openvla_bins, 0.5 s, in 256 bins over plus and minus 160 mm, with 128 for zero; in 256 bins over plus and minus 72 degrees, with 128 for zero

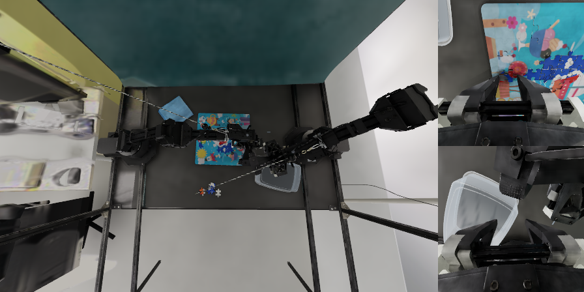R 242 65 698, 3 18 98, -28 -94 18, 51. L 140 -2 801, 3 19 98, -100 -3 4, 33. Camera 807, -2 -20 -98

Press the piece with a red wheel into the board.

128 128 128 128 128 128 211 121 131 126 128 128 128 101
